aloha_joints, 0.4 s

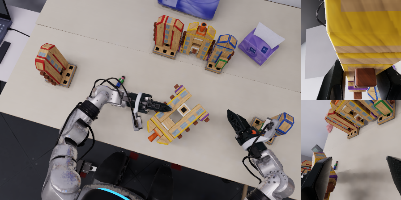R joints -41 -50 -6 31 77 67 26, 391 -187 164, 66 70 -29, 25 -57 -78, 70. L joints -46 34 -25 34 83 -62 36, 325 3 154, 18 -98 5, 26 0 -96, 31. Camera 137 -22 857, 26 12 -96, 43 -90 0
[-0.801, 0.585, -0.430, 0.589, 1.453, -1.085, 0.630, 0.38, -0.720, -0.871, -0.110, 0.536, 1.342, 1.171, 0.454, 0.85]

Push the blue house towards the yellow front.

[-0.801, 0.585, -0.430, 0.589, 1.453, -1.085, 0.630, 0.00, -0.635, -0.919, -0.124, 0.395, 1.240, 1.034, 0.267, 0.86]
